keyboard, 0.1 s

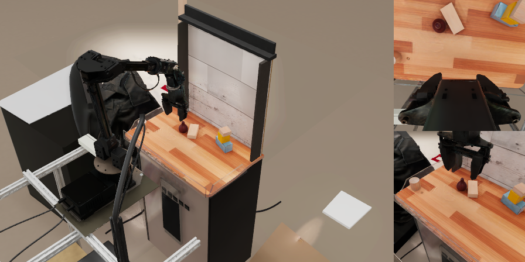R -66 833 1107, 6 100 -1, 78 -5 -63, 51. Camera 975, 0 63 78, 100 0 0

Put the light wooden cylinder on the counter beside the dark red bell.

> a5 f3 w5 q4 x1
